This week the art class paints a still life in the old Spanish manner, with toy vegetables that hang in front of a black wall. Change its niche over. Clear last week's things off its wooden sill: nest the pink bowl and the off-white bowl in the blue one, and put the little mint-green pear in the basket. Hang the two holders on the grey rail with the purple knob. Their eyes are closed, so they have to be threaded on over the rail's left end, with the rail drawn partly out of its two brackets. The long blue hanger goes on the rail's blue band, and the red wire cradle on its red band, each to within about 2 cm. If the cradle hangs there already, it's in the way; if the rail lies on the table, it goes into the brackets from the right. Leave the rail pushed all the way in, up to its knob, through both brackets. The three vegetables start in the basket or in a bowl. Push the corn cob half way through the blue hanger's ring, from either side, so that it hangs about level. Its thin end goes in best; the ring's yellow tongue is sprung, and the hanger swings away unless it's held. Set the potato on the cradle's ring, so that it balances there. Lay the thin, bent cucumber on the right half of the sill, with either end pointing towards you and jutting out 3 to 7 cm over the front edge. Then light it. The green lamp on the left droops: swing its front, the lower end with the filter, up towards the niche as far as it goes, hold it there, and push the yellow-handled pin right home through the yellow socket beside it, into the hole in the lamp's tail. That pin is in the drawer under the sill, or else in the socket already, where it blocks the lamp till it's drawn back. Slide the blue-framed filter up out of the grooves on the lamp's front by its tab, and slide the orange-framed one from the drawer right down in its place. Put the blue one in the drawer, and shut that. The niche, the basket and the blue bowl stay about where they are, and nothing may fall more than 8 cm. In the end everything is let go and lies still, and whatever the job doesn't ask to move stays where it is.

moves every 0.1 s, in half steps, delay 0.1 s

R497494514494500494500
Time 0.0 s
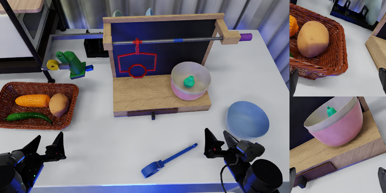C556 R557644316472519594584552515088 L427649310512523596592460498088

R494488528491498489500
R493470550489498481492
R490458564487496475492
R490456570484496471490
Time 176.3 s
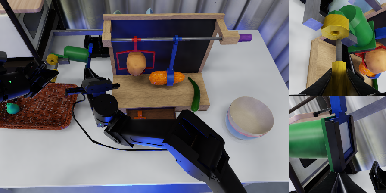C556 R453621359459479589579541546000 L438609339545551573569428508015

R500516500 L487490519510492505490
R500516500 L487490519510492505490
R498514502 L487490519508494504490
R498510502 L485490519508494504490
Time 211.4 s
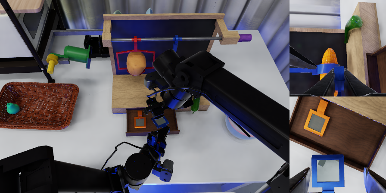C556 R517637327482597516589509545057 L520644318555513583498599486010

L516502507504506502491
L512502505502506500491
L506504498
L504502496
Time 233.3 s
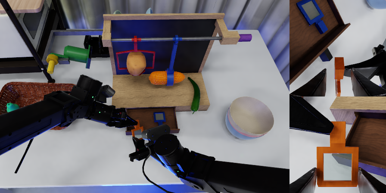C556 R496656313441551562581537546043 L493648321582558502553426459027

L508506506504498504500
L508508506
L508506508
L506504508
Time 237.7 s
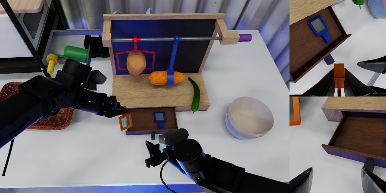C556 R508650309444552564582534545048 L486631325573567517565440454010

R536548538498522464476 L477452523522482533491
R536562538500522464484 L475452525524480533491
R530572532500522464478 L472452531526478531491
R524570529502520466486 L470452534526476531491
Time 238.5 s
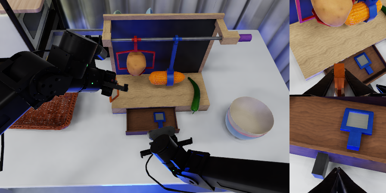C556 R515668319478567571596502527000 L478610336538575555590484460010

R510502503 L466450538527472527491
R510504501 L466446538529472528491
R512506499 L464448538529472528491
R512506499 L464448538529470526491
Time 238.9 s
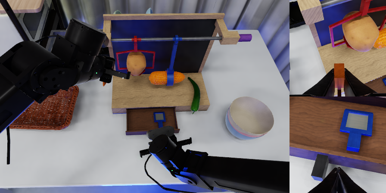C556 R515668319479566572596502527000 L473601343516568572596505473010

R510506501 L464452542527470526491
R510504501 L462456544529468524491
R510504501 L461470548525472519491
R510504501 L467478546521476515491
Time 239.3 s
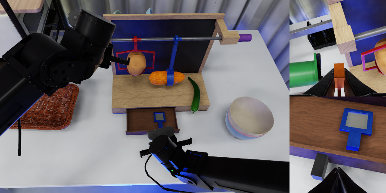C556 R515668319479566572596502527000 L468593351494556583597522492010

R510504501 L476484537515482511491
R510504501 L482492531512488507491
R508504500 L486496527508492504491
R506504498 L489498525506494502491
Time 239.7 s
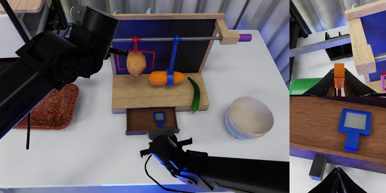C556 R516668319480566573597501526000 L464592358484548586596529502010

R504502498 L493502520504494502491
R504502500 L495498514504496500491
L495498514
L493500516
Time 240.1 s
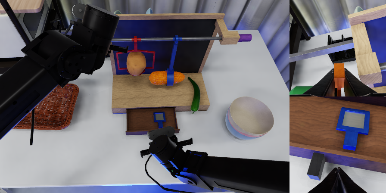C556 R516669319481566573597500525000 L463593361482547586595530503010

L495502518
L497500514
L500498506
hold
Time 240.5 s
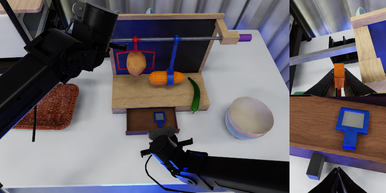C556 R516669319481566572597500525000 L463593364482547586595530504010

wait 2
R500502506 L500498502
R499502512 L500500500
R496502528 L500502500
R490500541 L500506500500498502491
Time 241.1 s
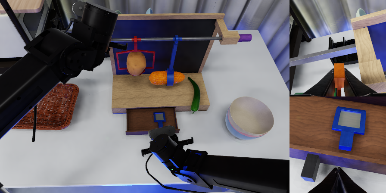C556 R517670321482567573597499524000 L463593364482546587595530504010

R489498555 L500508498
R488496563 L498510498
R488494569 L496512500
R488494571 L494512500
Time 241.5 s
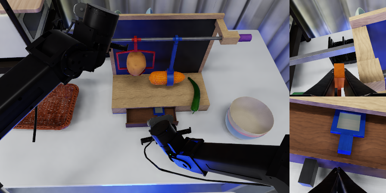C556 R516670331483567572597500524000 L463594364482547587595530504010

R488494563 L494510500
R489494557 L492510500
R490496543 L492508500
R490496534 L494506500
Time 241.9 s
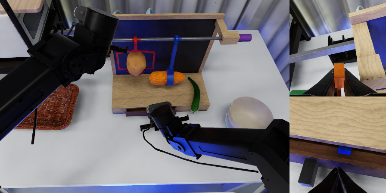C556 R516670342483567572597500524000 L463595364482546587595530504010

R491496524 L496504500
R491494520 L496504500
R493490518 L496504500
R495488518506502504500 L496504500
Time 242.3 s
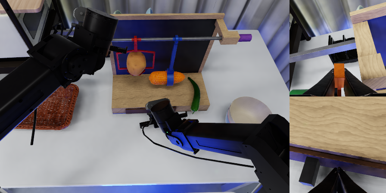C556 R515671344482569570597499526000 L463596364482546587595530504010

R496482508508502504500 L496504500
R496478496508502504500 L496504500
R501464476508502504514 L496502500
R504456456504500504508 L496502500
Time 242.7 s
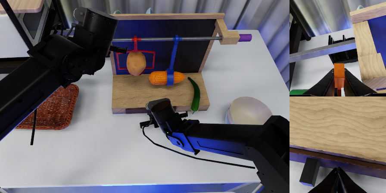C556 R515669343482567572597499525001 L462596364482546587595530504010

R511452447500500502517 L498502498
R515452443498500500511 L498502498
R514464457498502500508
R514470463498502500517 L498502500
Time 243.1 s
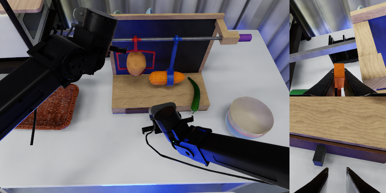C556 R517660335481566573597500526018 L462596364481546587595530504010

R512472467498500500516 L496502500
R510470468500500500510 L498502498
R508476472
R507484478
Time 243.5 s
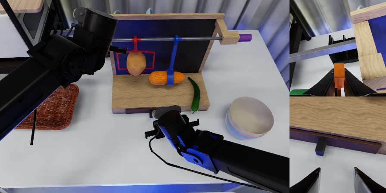C556 R519654329481566573597500525034 L462596364481546587595530505010

R505486484498500500508
R505488486498500500508
R503486488500500502505
R501484490
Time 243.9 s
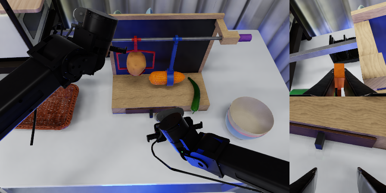C556 R521652325482567572597499525042 L462596364481546587595530505010

R501484490
R503486488
R500490492
R498494496
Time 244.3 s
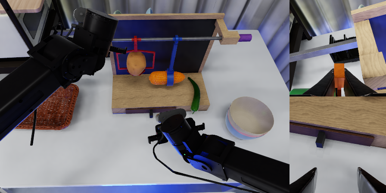C556 R521650323481567572597500525042 L462596364481546587595530505010

R498496500
R498494500
R498494500
R498494500
R496496502
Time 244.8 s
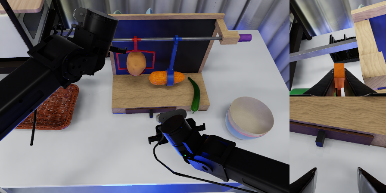C556 R522650323481567572597500525042 L462596364481546587595530505010

R496496502
R496496502
R496496502
R496496500
R498496500
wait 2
L498500500
L496500500
L494500500
L494500502
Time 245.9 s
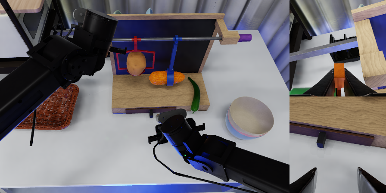C556 R521649323481566572597500525042 L462596363481546586595531505010

L494498502
L496500502
L494500502
L494500502
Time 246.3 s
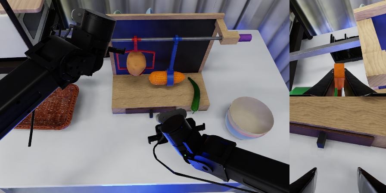C556 R521649323481566572597500525042 L461596363481546587595530505010

L494500502
L494500502
L494502502
L492502502
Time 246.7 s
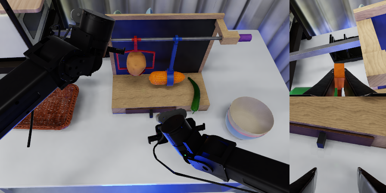C556 R521649323481566572597500525042 L461596363482546587595530504010

L492506502
L490510501
L490514501
L490512501
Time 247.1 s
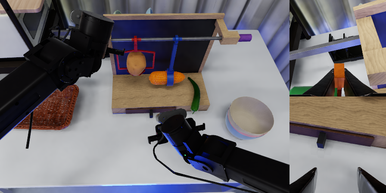C556 R521649323481566572597500525042 L461598363482547587595530504010

L492506502
L492506502
L494502502
L494500502
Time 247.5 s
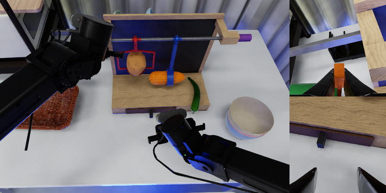C556 R521649323481566572597500525042 L460600363482547586595530504010

L496498502
L496496502
L496496502
L496498502
L496498502
L496496502
L496496502
L496498502
L496498502
L496496502
L496496502
L494502502
L494508502
L492516502
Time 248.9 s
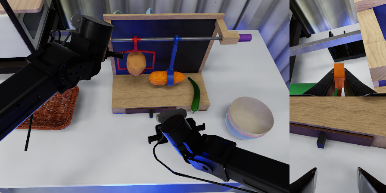C556 R521649323481566572597500525042 L460600363482547587595530504010

L492520502
L492522502
L494522502
L496516502
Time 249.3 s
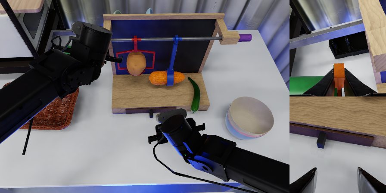C556 R521649323481566572597500525042 L459605363481547586595531504010

L498510502
L498506502
L500506502
L500504502
